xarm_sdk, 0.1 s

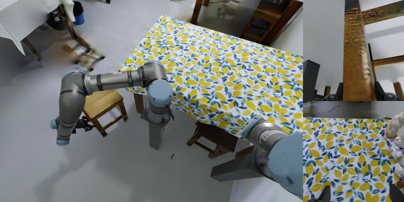R 370 -226 1163, 50 -1 -87, 2 -100 3, 87. L -152 827 300, 55 -45 -71, 63 78 0, 50. Camera -374 164 1557, 44 22 -87, 45 -89 0
right.set_servo_cartesian([370.0, -226.4, 1162.8, 178.2, -29.7, 2.2])
right.set_gripper_position(849)
left.set_servo_cartesian([-151.8, 826.7, 300.2, 179.9, 45.1, 140.7])
left.set_gripper_position(484)

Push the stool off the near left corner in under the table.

left.set_servo_cartesian([-159.9, 844.8, 302.0, 179.9, 45.1, 136.8])
left.set_gripper_position(46)
